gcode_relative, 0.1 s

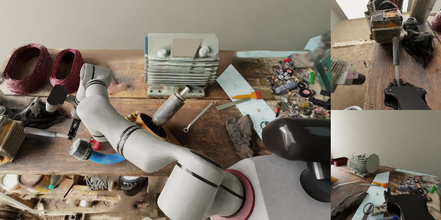R 422 -296 172, 81 47 -35, 51 -86 0, 62. L 306 657 56, -13 47 -87, 99 3 -13, 13. Camera -135 280 780, 62 1 -78, 1 -100 0

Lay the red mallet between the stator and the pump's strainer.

T1 G91 G1 X0.0 Y0.0 Z0.0 A0.0 B0.0 C0.0 S62.8
T2 G91 G1 X-0.9 Y0.9 Z-4.7 A0.1 B0.0 C-0.2 S0.0
